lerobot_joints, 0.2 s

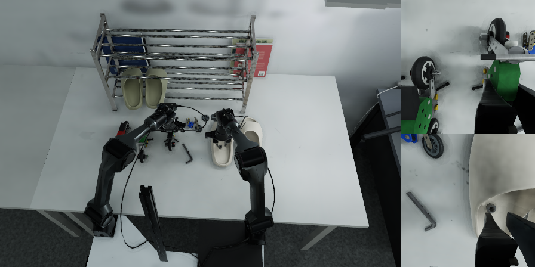R joints 20 114 -84 2 62 17, 366 -155 62, 0 0 -100, 5 -100 0, 27. L joints -31 123 -100 10 59 -39, 425 77 61, 24 1 -97, 3 -100 -1, 26. Camera -349 -123 1351, 51 4 -86, 6 -100 -1
{"right_j1.pos": 19.7, "right_j2.pos": 113.9, "right_j3.pos": -84.1, "right_j4.pos": 2.1, "right_j5.pos": 61.8, "right_j6.pos": 17.3, "right_grip.pos": 27, "left_j1.pos": -31.1, "left_j2.pos": 122.9, "left_j3.pos": -99.9, "left_j4.pos": 9.8, "left_j5.pos": 58.8, "left_j6.pos": -38.6, "left_grip.pos": 26}

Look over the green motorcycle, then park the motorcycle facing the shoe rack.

{"right_j1.pos": 19.7, "right_j2.pos": 113.9, "right_j3.pos": -84.1, "right_j4.pos": 2.1, "right_j5.pos": 61.8, "right_j6.pos": 17.3, "right_grip.pos": 27, "left_j1.pos": -31.1, "left_j2.pos": 123.0, "left_j3.pos": -99.8, "left_j4.pos": 9.8, "left_j5.pos": 58.6, "left_j6.pos": -38.6, "left_grip.pos": 42}
